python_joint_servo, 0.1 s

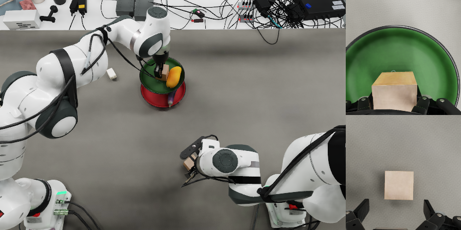R joints 48 -5 27 -161 -12 163 50, 107 -133 99, 13 10 -99, 61 -79 0, 89. L joints -41 44 0 -69 0 114 -117, 559 22 170, -1 0 -100, 97 -26 -1, 59. Camera -55 -1 1053, 39 -3 -92, -3 -100 2
right.servo_j([0.845, -0.093, 0.469, -2.810, -0.212, 2.853, 0.877])
right.gripper.move(0.089)
left.servo_j([-0.719, 0.776, -0.009, -1.210, 0.001, 1.984, -2.038])
left.gripper.move(0.059)

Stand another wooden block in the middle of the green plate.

right.servo_j([0.848, -0.104, 0.468, -2.812, -0.207, 2.847, 0.873])
left.servo_j([-0.718, 0.768, -0.008, -1.221, 0.000, 1.989, -2.036])
left.gripper.move(0.019)
